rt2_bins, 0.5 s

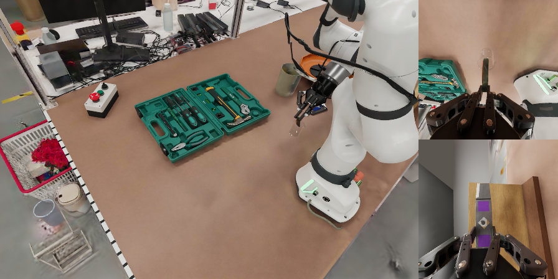R 45 -76 184, -98 13 -15, 15 0 -99, 44. L 210 401 123, 1 62 -79, -100 0 0, 15. Camera -51 1145 757, 46 -46 -76, -63 -77 8

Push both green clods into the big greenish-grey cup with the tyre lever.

0 118 126 119 128 127 127 11 128 124 105 128 128 128 255
